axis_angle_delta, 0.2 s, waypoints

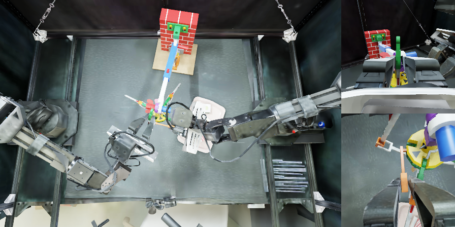R -51 -25 216, 17 70 -69, 97 -24 0, 7. L -34 43 283, 85 -51 -11, -52 -86 0, 7. Camera -165 -10 877, 23 -1 -97, -1 -100 1

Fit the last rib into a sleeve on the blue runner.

right position: 0.0 0.0 0.0; rotation: -0.14 -0.98 0.15 0.1; gripper: 0.0
left position: 0.0 0.3 -0.6; rotation: 0.82 -0.55 0.16 0.6; gripper: 0.0
